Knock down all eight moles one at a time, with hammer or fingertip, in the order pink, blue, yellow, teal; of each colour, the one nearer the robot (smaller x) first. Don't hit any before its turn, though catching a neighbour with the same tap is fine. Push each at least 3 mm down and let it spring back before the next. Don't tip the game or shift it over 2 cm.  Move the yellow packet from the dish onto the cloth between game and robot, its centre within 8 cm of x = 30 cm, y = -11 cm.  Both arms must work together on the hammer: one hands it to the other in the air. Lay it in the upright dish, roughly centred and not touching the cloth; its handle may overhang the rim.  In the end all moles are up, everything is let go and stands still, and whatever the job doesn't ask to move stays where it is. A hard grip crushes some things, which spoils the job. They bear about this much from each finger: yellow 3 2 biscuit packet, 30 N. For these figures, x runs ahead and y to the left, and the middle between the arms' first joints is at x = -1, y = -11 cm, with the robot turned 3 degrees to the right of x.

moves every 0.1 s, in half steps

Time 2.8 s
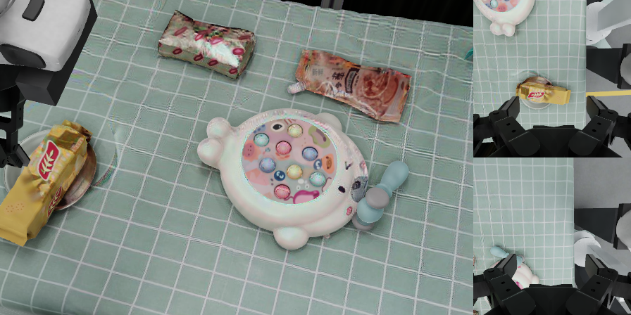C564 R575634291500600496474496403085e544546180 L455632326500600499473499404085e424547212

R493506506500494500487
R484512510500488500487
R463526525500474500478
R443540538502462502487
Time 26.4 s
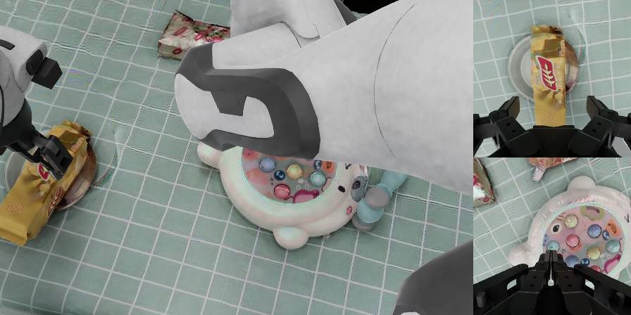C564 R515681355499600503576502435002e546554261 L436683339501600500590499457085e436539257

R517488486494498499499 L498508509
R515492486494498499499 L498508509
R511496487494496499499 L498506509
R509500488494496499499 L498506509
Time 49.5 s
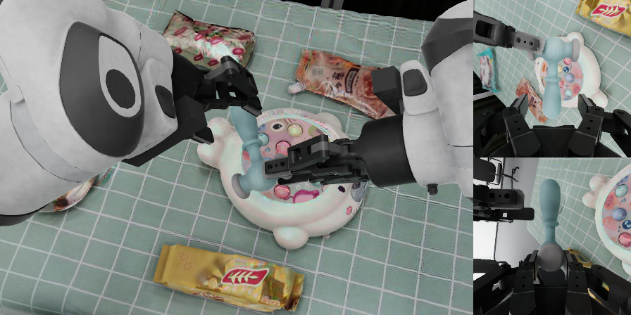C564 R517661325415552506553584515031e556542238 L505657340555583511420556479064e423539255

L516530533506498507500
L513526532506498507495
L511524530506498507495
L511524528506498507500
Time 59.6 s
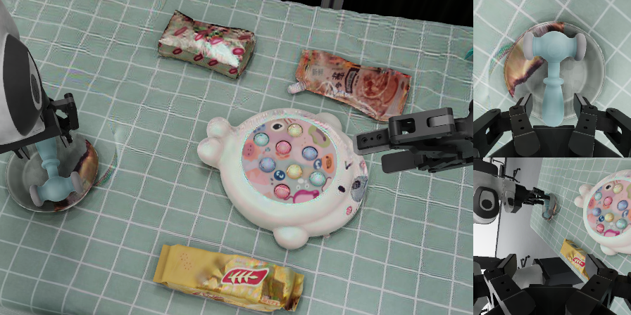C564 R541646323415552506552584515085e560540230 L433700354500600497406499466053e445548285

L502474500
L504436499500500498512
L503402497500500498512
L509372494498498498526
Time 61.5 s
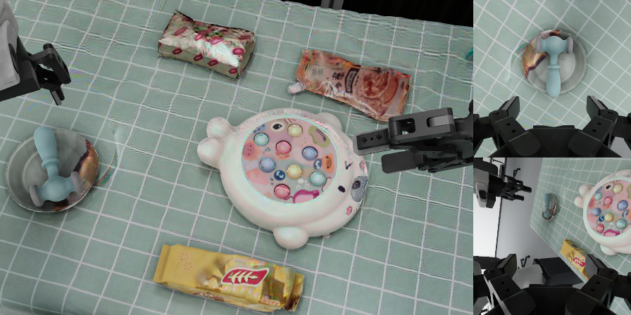C564 R541646323415552506552584515085e560540230 L433676356500600497406499467085e431540265

L503494487
L502494491
L501496496
L500498498
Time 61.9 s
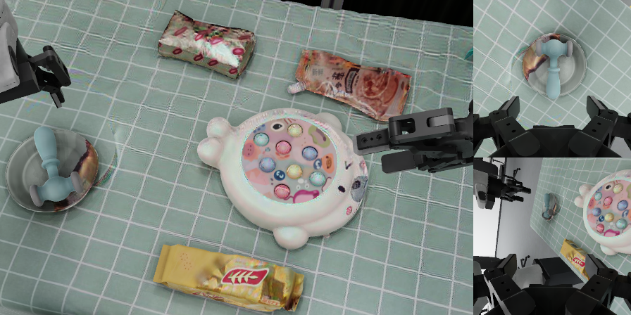C564 R541646323415552506552584515085e560540230 L434676355500600497406499466085e430540264

L500498498
hold
hold
hold
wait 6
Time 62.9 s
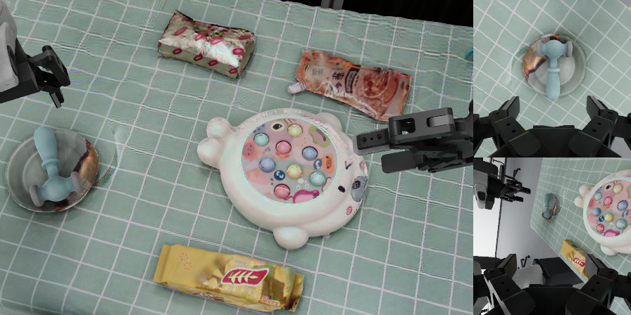C564 R541646323415552506552584515085e560540230 L434675355500600497406499466085e430540264

hold
hold
hold
hold
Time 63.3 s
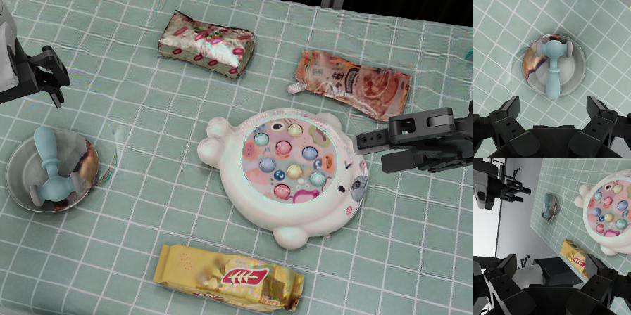C564 R541646323415552506552584515085e560540230 L434675354500600497406499466085e430540264

done
